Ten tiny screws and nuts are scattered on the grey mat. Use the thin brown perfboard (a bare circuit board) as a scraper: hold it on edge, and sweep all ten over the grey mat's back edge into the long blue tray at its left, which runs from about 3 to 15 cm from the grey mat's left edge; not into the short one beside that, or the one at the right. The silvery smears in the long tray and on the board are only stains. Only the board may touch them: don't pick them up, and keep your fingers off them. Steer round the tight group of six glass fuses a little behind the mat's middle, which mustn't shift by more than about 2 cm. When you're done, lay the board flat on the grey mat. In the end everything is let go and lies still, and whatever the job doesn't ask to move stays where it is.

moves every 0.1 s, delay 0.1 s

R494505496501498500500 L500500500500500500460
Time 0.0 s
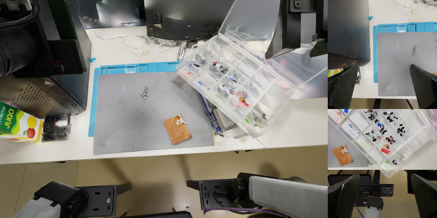C567 R567558308497589545600499508087 L454559304493556582600502507087

R488510492503497501500 L500500500500500500460
R473522482507493502500 L500500500500500500461
R460525475513490502500 L500500500500500500484
R452530471517489503500 L500500500500500500491
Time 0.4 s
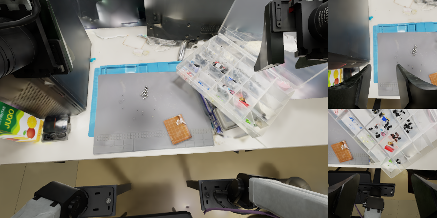C567 R560569302493590542599500516087 L454559304493556582600502507033

R450531476519491504500
R452535481518494505500
R453538484517496506500
R455539487516499506500
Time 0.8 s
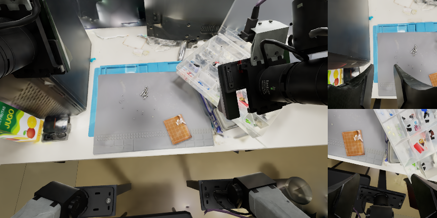C567 R543585288482585550594500534087 L454559304493556582600502507033

R457539489516501506500
R461538494515504507500
R465538498513506507500
R468538502512508508500
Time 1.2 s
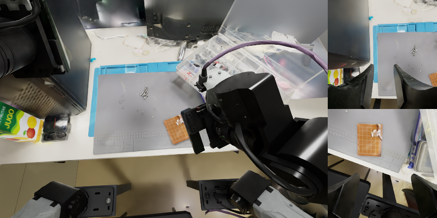C567 R531601280476581553590497544087 L454559304493556582600502507033

R467537503512507509500
R473535510511508509500
R478533517510508509500
R484522521508508508500
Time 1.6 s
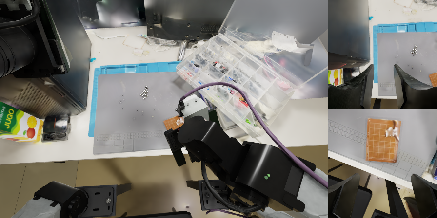C567 R524619277475578558589495545087 L454559304493556582600502507033

R486512520507507508500
R487498518507505509500
R491493514506505508500
R495493510505504505500
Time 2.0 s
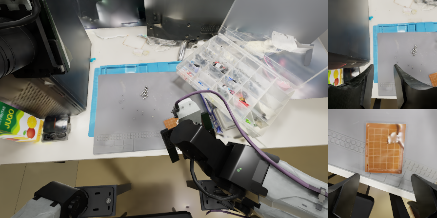C567 R521624280474576560591497542087 L454559304493556582600502507033

R497494507504504504500
R499495506503504503500
R500496505502504502500
R500497504502503502500
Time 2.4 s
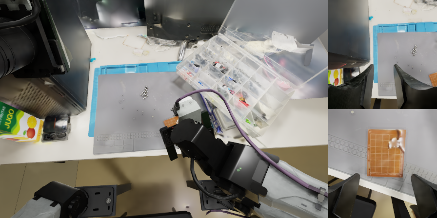C567 R520624281474574562591498541087 L454559304493556582600502507033

R500497503
R500498502
hold
hold
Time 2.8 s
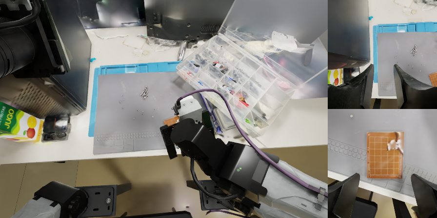C567 R520623282474573563592499539087 L454559304493556582600502507033

hold
hold
hold
hold
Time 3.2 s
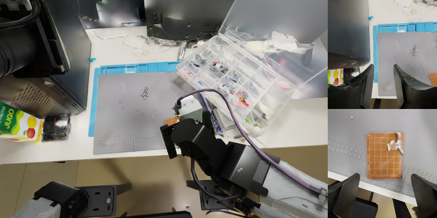C567 R520623282474573564592499539087 L454559304493556582600502507033

R499507500
R499513500
R498517500500501499500
R498512500
R496509501
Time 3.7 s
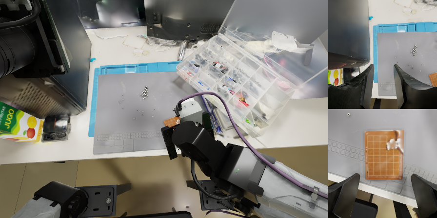C567 R521627282476573564593498538087 L454559304493556582600502507033

R496508501
R496508501
R497509500
R497509499
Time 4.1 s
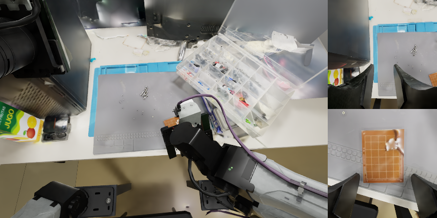C567 R521629282476573564593498537087 L454559304493556582600502507033

R497509499
R497509499
R498507498
R499508496
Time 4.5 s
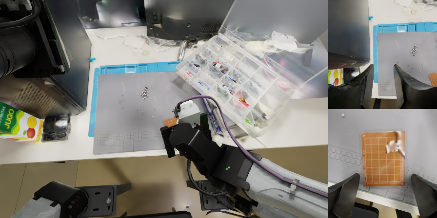C567 R520630283475571566593499536087 L454559304493556582600502507033

R501508494497498498500
R501508494497498498500
R501508493497498498500
R501508493497498498500
R501508494497498498500
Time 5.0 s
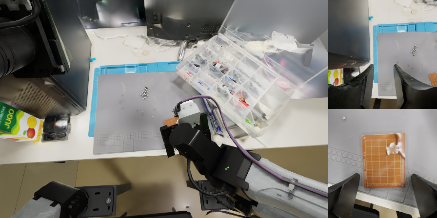C567 R520630284475570567593499536087 L454559304493556582600502507033

R501508494496498498500
R501507494497498498500
R501506494497498499500
R501507494498498497500
R500508494498498494500
R501508494498498494500
R501506495498499496500
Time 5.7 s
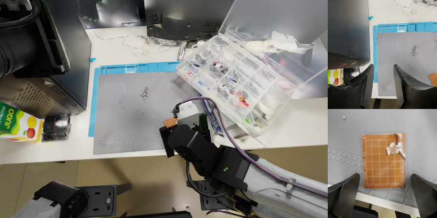C567 R519630284475569568593497536087 L454559304493556582600502507033

R504507495497499496500
R505507494496499496500
R505507494496499496500
R505507494496499496500
R505507494496499496500
R505507494496499496500
R505507494496499496460
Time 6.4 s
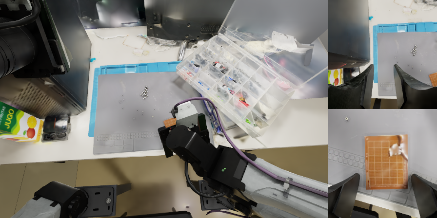C567 R519630284475569568593497536087 L454559304493556582600502507033

R505507494496499496460
R505507494496499496460
R505507494496499496460
R505507494496499496460
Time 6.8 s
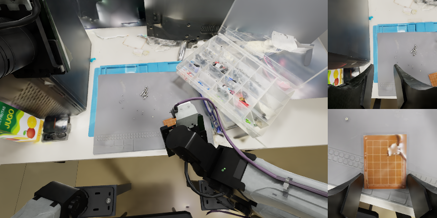C567 R519630284475569568593497536074 L454559304493556582600502507033

R505501494496499496490
R505496494496499496490
R503475496496499498490
R501456497496499499490
R496436501496500504490 L504501500498500499500
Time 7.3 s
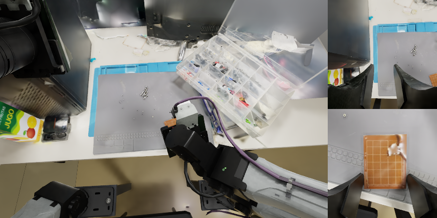C567 R520628283477572566593496537074 L454559304493556582600502507033

R490423506497501510490 L508503500496501498500
R491426507495503514490 L519506499490501494500
R491433505494503517490 L531506498486502490500
R489441505492503522490 L543506496482503486500
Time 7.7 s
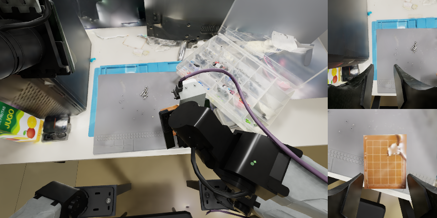C567 R516605286471570565594509533074 L458562305494563578600501507033

R485444506492503528490 L548511493478502484500
R481450507493503534490 L551515490474502482500
R476454507493503539490 L552516488472502482500
R472458508494503544490 L553516486471502481500
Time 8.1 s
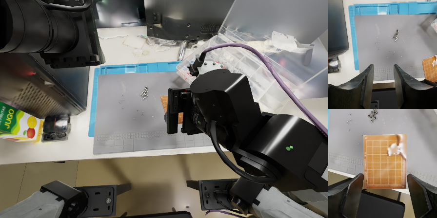C567 R515596289460569561592534522074 L472566306507578562599488505033

R468460512496504548490 L554515484471502481500
R468465512497504549490 L551513483473502482500
R468466513497504550490 L547511483474502484500
R469462514499504548490 L536507484479502487500
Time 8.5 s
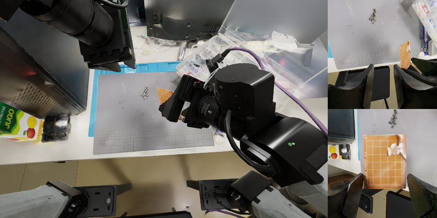C567 R509595292443556559573568505074 L488571305522589540596473507033

R471458515502504546490 L527503486484501490500
R476457513505502537490 L516500487489501493500
R481459511506501529490 L510497489493501496500
R487461509508500521490 L507497492495501497500
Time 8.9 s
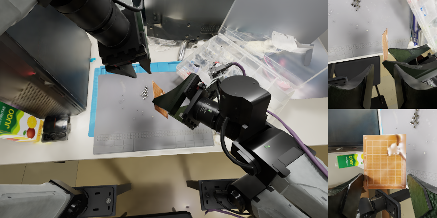C567 R504594295432540561547588496074 L493572303528591531594467509033

R491465507508499515490 L505498493496500498500
R494471504508499510490 L505499494496500499500
R496475503507499507490 L504499494496500499500
R497478503507499506490 L504499495497501499500
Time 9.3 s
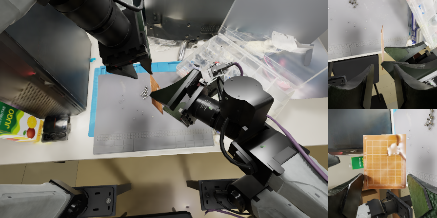C567 R502590296429534562540591496074 L494572303529591530594467510033

R497479502507498505490 L502499496
R497481502507498504490 L501500497
R498485501506499503490
R499488501504499502490
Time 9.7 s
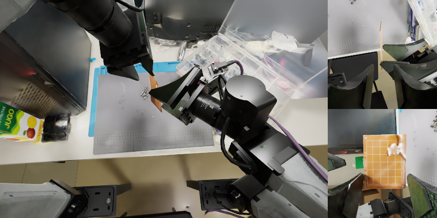C567 R502587296428529563537593500074 L494571302530591527593466510033

R500491501503500501490
R500495501
R500496501
R500497501
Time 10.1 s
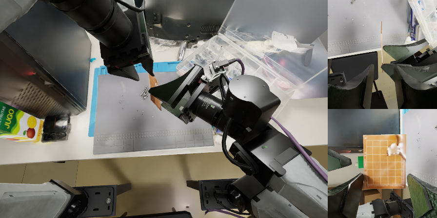C567 R502586296427527563536593502074 L494571302530591527593466510033

R500497501
R500497501
R500498501
R500498501
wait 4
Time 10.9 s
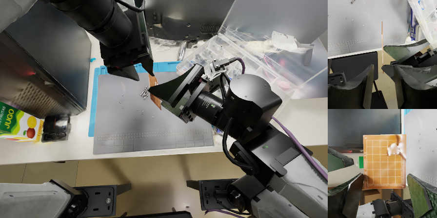C567 R502585297427526563536593502074 L494571302530591527593466510033

hold
L502512504500499500500
L504525507500498500500
L507534510
L510535513
L509519514504498499500
L507509513504498499500
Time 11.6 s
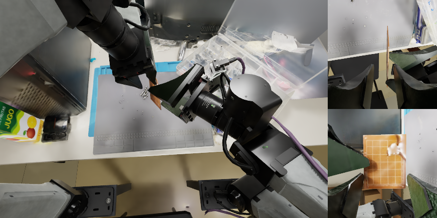C567 R502585297427526563536593502074 L496582302529593524594467512033

L503504510504498499500
L501504508502498500500
L500504506
L499505505
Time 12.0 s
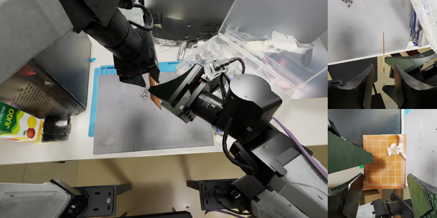C567 R502585297427526563536593502074 L497582304530592526593466512033

L499505504
L499504503
L498503502
L498501502
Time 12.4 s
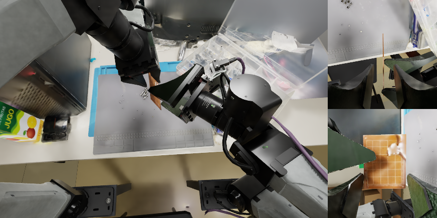C567 R502585297427526563536593502074 L498582304530591527593465512033

hold
hold
hold
L499500500500500500468
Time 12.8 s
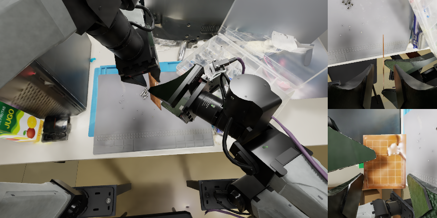C567 R502585297427527563536593502074 L498583305530591527593466512033

L500501499500500500468
L500500499500500500484
hold
hold
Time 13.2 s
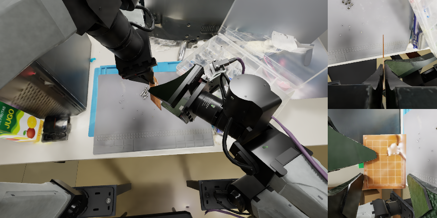C567 R502585296427527563536593502074 L498583305530591527593466512002

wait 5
R500499500500500501515
R500499500500500501515
R499499500500500501514
hold
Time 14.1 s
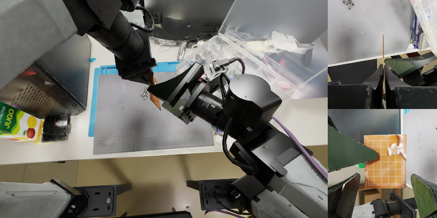C567 R502585296427527563536593502087 L497583305529592527593467513002

L501498500
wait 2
R506498495 L501498500
R512496490
R524493484499499497500
R534497480496498492500
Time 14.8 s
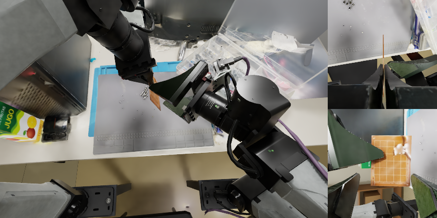C567 R505580296428521566533594506087 L497583305529592527593467513002

R541500483492496483500 L505519499501501503499
R542500485490493476500 L509538499502501506499
R545501491488490469500 L511556499502501509499
R546508493484487464500 L513559502504500510499
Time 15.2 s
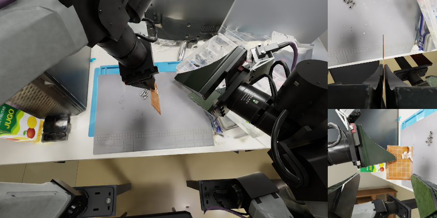C567 R521569298437530571549587507087 L498593302525594524595472511002

R547513494481486461500 L513554509507498509499
R547513492481485461500 L513552511507497509499
R548510488482485461500 L510540511506497507499
R552507488482487460500 L507529511505497505499
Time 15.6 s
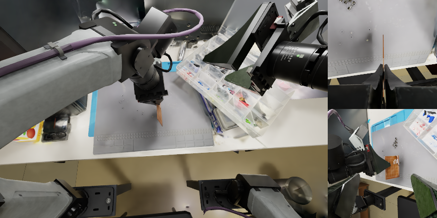C567 R537564305450559564578563502087 L502609301516595527598481509002

R556504490483489459500 L504516510504497503499
R559504492482491459500 L502510507503498502499
R560505492481493460500 L501514504
R560503492481494461500 L500520501
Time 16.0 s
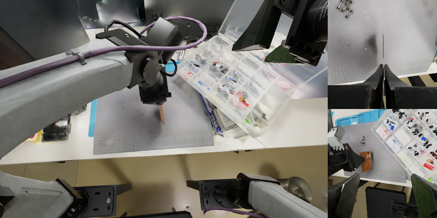C567 R553558311474577559596529505087 L503611304516594531598481509002

R549506488482495468500 L499525500
R539509485484496475500 L499527500
R524514481485497485500 L500525501
R515514482487498491500 L501524502
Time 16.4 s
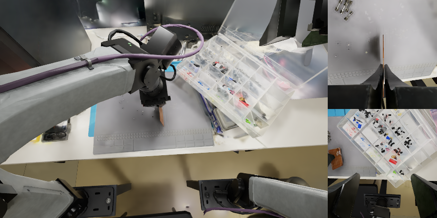C567 R564555312493584554600503508087 L503617303515594530598481509002

R508513485488499495500 L501518502
R505513488489499497500 L501513502
R504512489490499499500 L500509501
R503513489490499499500 L500509501
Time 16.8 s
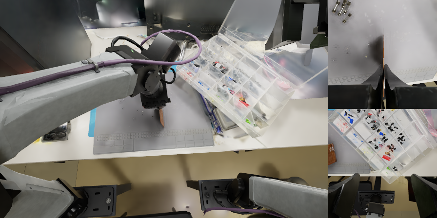C567 R566556311496586551600499508087 L503619304516594531598481509002

R502511490491500500500 L499510499
R501507492494500500500 L498510499
R500504495497500500500 L498509498
R500501497 L498509498
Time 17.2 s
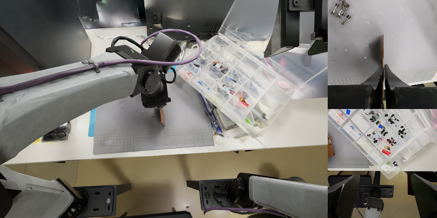C567 R567558309496589545600500509087 L503619304516594532598480509002

L498509498
L498509498
L498509498
L492508497
L486507497498499502499
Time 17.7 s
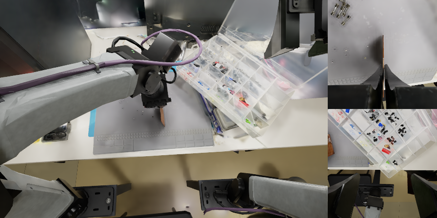C567 R567558308496589545600500509087 L503619304516593532598480510002

L475507494497499502499
L465506490496500502499
L456506487495500503499
L450505485495501505499
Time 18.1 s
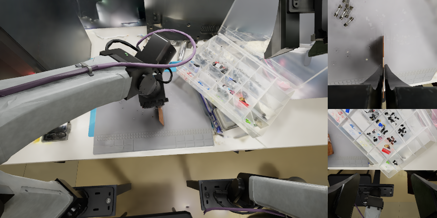C567 R567558308496589545600500509087 L499619305518592534597477512002

L450505482495503506499
L450505480495504506499
L450505480494504505499
L451504480494505505499
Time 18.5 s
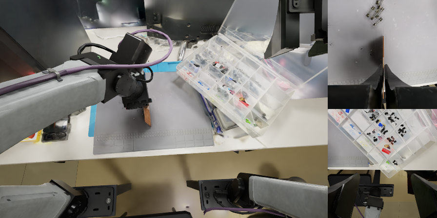C567 R567558308496589545600500509087 L487619304517592535597477513002

L452504479494505505499
L453504477494505505499
L453504476493505504499
L454504476493505504499
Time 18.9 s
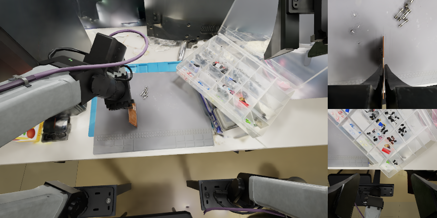C567 R567558308496589545600500509087 L475619303516592536597478514002

L462504476493505504499
L470504475492506503499
L483495476493507503499
L491486477494507503499
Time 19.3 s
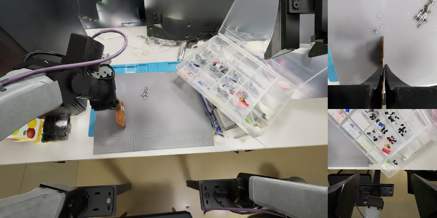C567 R566558308496589545600500509087 L468619303516592536597478513002

L497482477494513503499
L500479481496519502499
L502479488498528501499
L505480492500535500499
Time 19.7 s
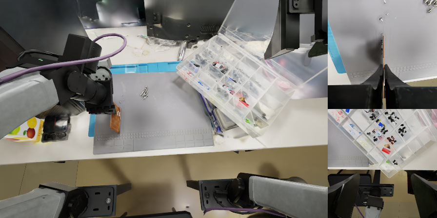C567 R567558308496589545600500509087 L465619298515595529599483504002

L508482493501540498499
L510486492500543497499
L511489490498545497499
L511489490498546496499
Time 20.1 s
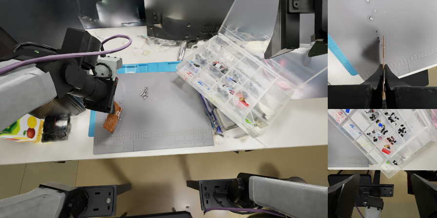C567 R567558308497589545600499509087 L466616297522595522593486467002

L512488489499546496499
L512487488499546495499
L513487487498546495499
L512488486498546495499
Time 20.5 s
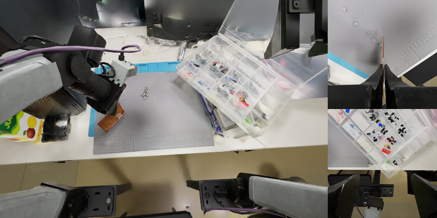C567 R567558308497589545600499509087 L467616296529595511572486433002

L511488484497546495499
L510488482497546495499
L510488483497543495499
L509488483496539495499
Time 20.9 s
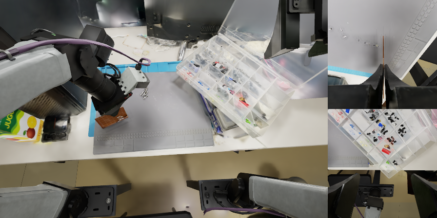C567 R567558308497589545600499509087 L469616294530595498539486409002

L508488484496531495499
L507488485496523495499
L506488487496515495499
L506488489496509495499
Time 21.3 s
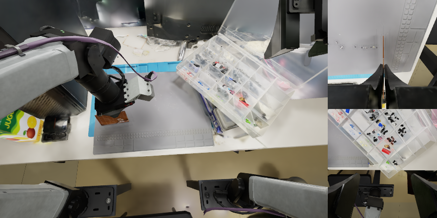C567 R567558308497589545600499509087 L469616293528596490516485402002

L506488490496506495499
L506488491496504495499
L506495491495504495499
L505502491496503496499
